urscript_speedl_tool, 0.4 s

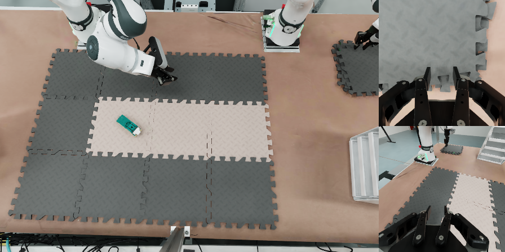R -78 827 511, 62 76 21, 31 0 -95, 42. L 863 975 758, -1 100 -2, -99 -1 10, 42. Camera 1041, -1 95 32, 100 1 0

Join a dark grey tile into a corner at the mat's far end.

speedl(in_tool([0.000, 0.000, 0.000, 0.00, 0.00, 0.00]), a=5) # right
rq_move(132) # right
speedl(in_tool([-0.059, -0.008, -0.001, 0.01, 0.00, -0.15]), a=5) # left
rq_move(134) # left
